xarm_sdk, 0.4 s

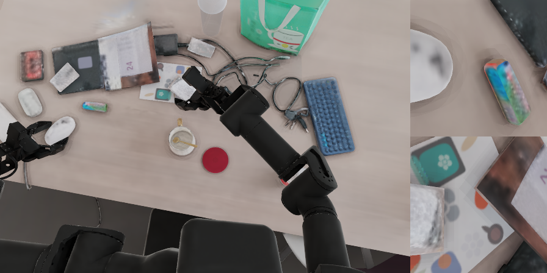R 538 181 36, 29 61 -74, 90 -44 -1, 82. L 315 583 15, 63 -37 -68, -51 -86 0, 80. Camera 154 42 1155, 20 4 -98, 18 -98 0
right.set_servo_cartesian([538.2, 181.1, 36.0, -178.8, -42.4, 62.9])
right.set_gripper_position(644)
left.set_servo_cartesian([315.5, 582.6, 15.3, -179.9, -46.9, -30.4])
left.set_gripper_position(627)

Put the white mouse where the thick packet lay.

right.set_servo_cartesian([530.7, 149.0, 87.8, -180.1, -42.4, 65.0])
right.set_gripper_position(645)
left.set_servo_cartesian([317.9, 583.2, 17.2, -179.7, -47.0, -30.8])
left.set_gripper_position(461)
